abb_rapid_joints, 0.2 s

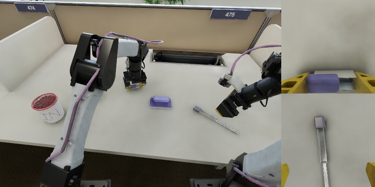R joints -30 85 54 -52 -28 -69, 272 -296 95, 35 34 -87, 67 -75 -3, 94. L joints -22 139 115 -57 -7 -36, 474 59 13, 18 5 -98, 25 -97 0, 52. Camera -89 33 505, 72 -1 -70, -1 -100 0
T_ROB_R: MoveAbsJ [-29.7,84.5,54.4,-51.6,-28.0,-69.0], vmax, fine, tool0;
T_ROB_R: g_MoveTo 93.9;
T_ROB_L: MoveAbsJ [-21.9,139.3,115.1,-57.1,-6.6,-35.9], vmax, fine, tool0;
T_ROB_L: g_MoveTo 51.8;

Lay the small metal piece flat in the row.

T_ROB_R: g_MoveTo 94.4;
T_ROB_L: g_MoveTo 46.3;
